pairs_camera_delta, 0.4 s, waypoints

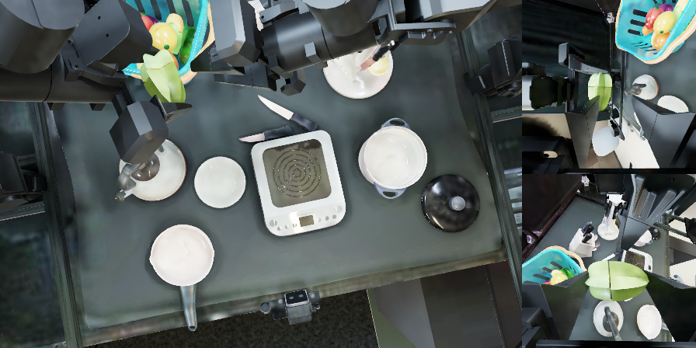R -112 -112 435, 62 -13 77, 45 87 -22, 71. L -60 -125 434, -90 16 41, 42 0 91, 47. Camera 702, 0 -7 -100

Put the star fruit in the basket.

R: position x=+0 y=+0 z=+0 rotation rx=+0.0 ry=+0.1 rz=+0.0 grip=-5 | L: position x=+5 y=+2 z=-9 rotation rx=-0.1 ry=-0.1 rz=-0.1 grip=+1
